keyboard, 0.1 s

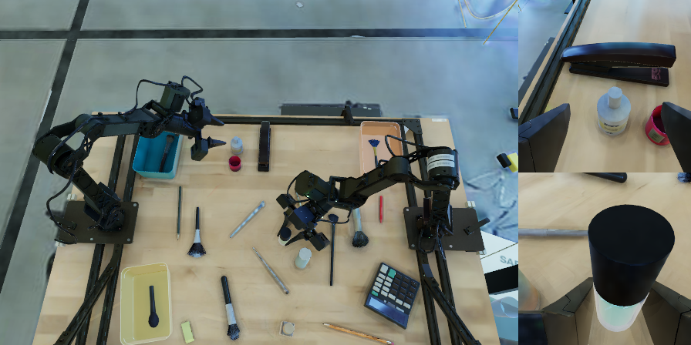R 72 1014 257, -66 56 -50, -60 0 80, 29. L -120 937 554, 81 57 10, 12 0 -99, 63. Camera 1046, 0 91 41, 100 0 0

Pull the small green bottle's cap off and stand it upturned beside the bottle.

R> r1 x29
